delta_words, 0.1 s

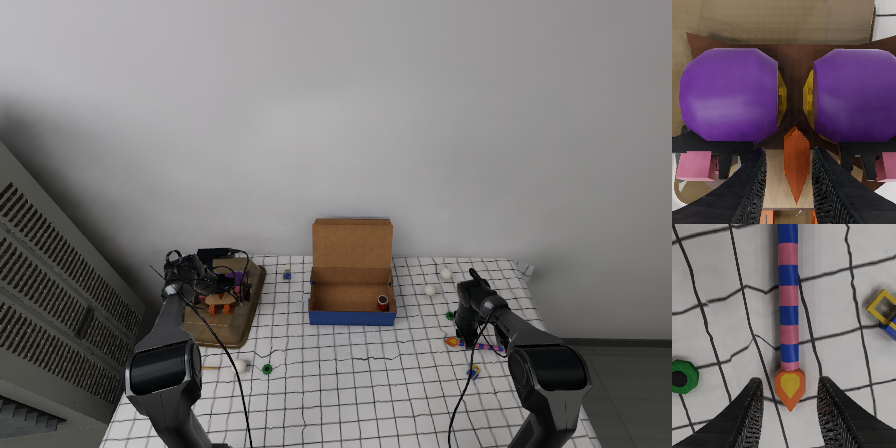R 368 867 390, 16 99 -2, -15 0 -99, 29. L -342 788 489, -1 94 35, 100 -1 6, 25. Camera 936, 0 73 69, 100 0 0

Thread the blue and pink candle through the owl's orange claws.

R right 0 tipaway 0 open 1 L right 2 down 11 away 1 tipnear 1 close 1
